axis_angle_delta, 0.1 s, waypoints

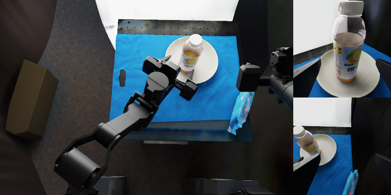R 354 -247 282, 76 1 -65, 2 -100 1, 86. L 428 -48 127, 79 -55 -26, -57 -82 1, 86. Camera 80 58 844, 31 0 -95, 2 -100 0

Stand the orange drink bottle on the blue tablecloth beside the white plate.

right position: 0.0 0.0 0.0; rotation: -0.03 -1.00 -0.07 0.1
left position: 2.0 -1.6 -0.4; rotation: 0.53 0.59 0.61 0.6
